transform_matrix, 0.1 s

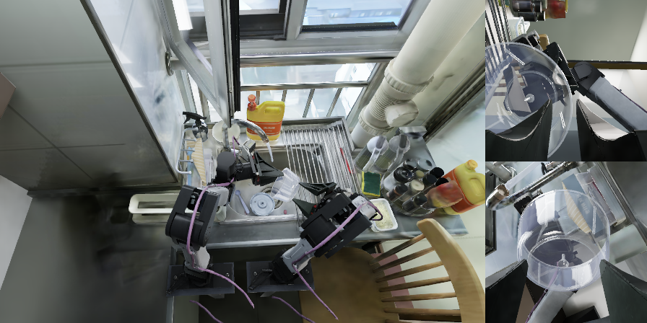R 240 -213 136, 76 60 -24, -45 22 -87, 71. L 287 -139 184, 17 -99 -1, 2 -1 100, 23. Camera -114 -4 982, 50 -2 -87, -4 -100 0
right matrix: 0.469 -0.448 0.761 0.240 -0.768 0.219 0.602 -0.213 -0.436 -0.867 -0.241 0.136; gripper: 0.071
left matrix: 0.986 0.020 0.165 0.287 0.165 -0.010 -0.986 -0.139 -0.018 1.000 -0.013 0.184; gripper: 0.023

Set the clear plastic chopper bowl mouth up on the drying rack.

right matrix: 0.469 -0.448 0.761 0.240 -0.768 0.219 0.602 -0.213 -0.436 -0.867 -0.241 0.135; gripper: 0.060
left matrix: 0.986 0.011 0.163 0.286 0.164 -0.006 -0.987 -0.139 -0.010 1.000 -0.008 0.187; gripper: 0.022
